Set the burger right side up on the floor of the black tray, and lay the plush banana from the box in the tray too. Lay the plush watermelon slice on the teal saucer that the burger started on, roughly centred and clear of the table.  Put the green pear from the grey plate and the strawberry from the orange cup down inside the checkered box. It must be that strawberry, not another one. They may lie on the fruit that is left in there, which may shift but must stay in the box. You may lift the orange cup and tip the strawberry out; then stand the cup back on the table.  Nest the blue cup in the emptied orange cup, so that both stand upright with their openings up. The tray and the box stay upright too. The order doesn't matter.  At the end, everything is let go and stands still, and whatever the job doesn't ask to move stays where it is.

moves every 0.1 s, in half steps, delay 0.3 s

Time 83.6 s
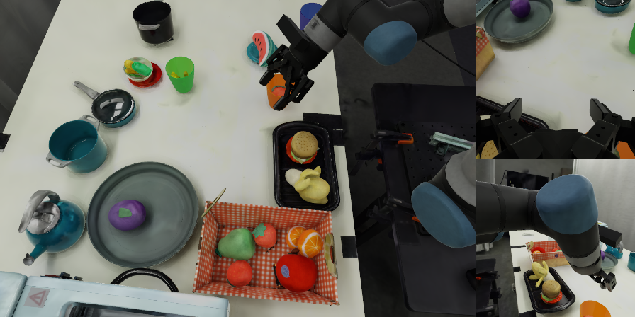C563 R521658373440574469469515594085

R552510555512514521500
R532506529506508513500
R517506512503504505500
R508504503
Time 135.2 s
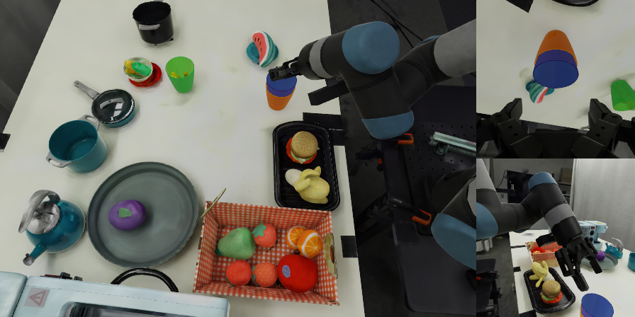C563 R532646386472577557410500456085

R503490496
R500494500
hold
hold
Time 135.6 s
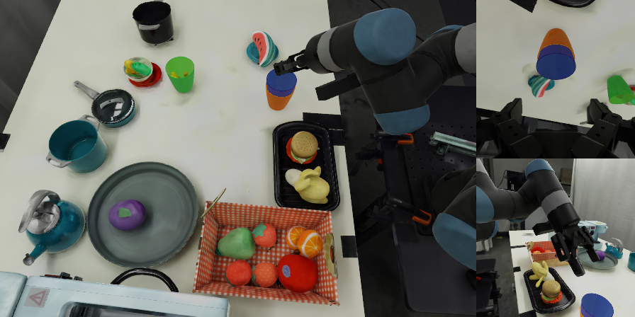C563 R534640383472577557410500456085

hold
hold
hold
hold
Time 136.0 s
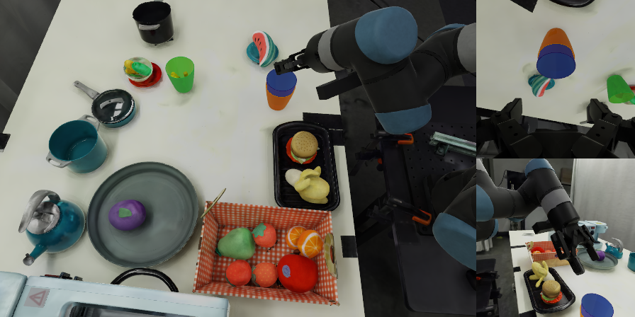C563 R534639383472577557410500456085

hold
hold
hold
hold
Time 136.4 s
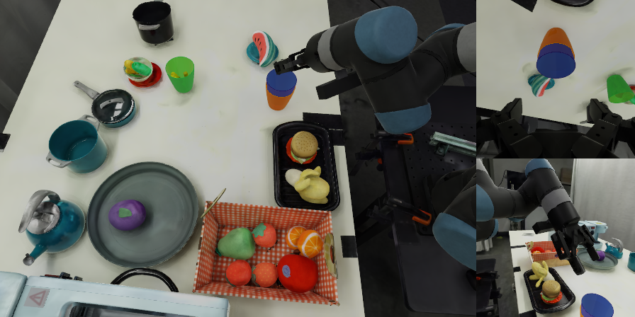C563 R534639383472577557410500456085

hold
hold
hold
hold
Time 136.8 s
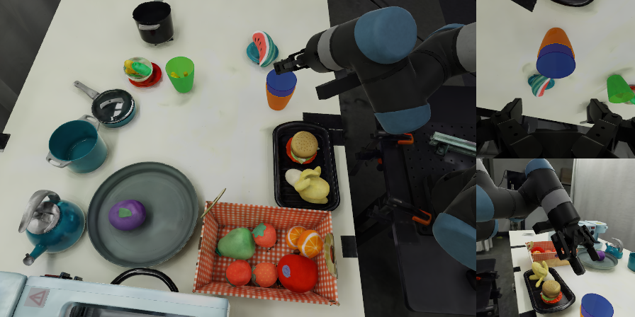C563 R533639383472577557410500456085

hold
hold
hold
hold
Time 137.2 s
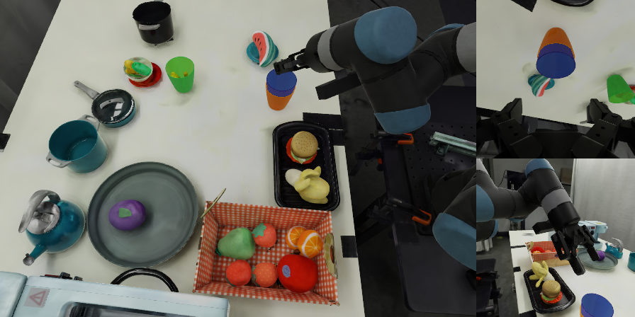C563 R533639383472577557410500456085

done
